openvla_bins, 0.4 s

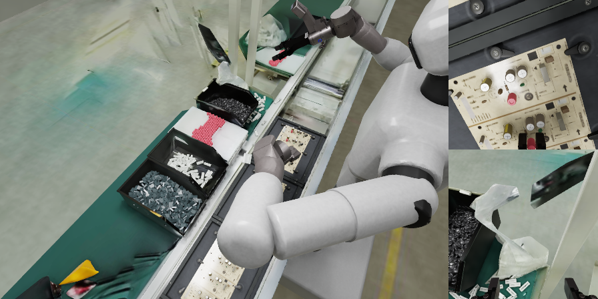R 215 -397 1023, -79 19 59, 25 -76 59, 70. L 137 161 903, 4 56 83, 66 61 -45, 9. Camera 829, 0 -59 -81

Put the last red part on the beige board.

128 128 128 128 128 128 255 128 127 127 128 128 129 81
